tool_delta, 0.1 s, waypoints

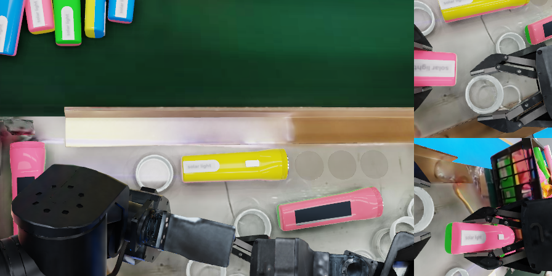R 152 816 -1, -86 51 3, 10 11 99, 55. L 77 800 54, 32 95 0, -24 8 -97, 41. Camera 868, 18 96 22, 98 -19 0

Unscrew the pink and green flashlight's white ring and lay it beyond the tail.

R495499504501499495459 L497510511498497504459
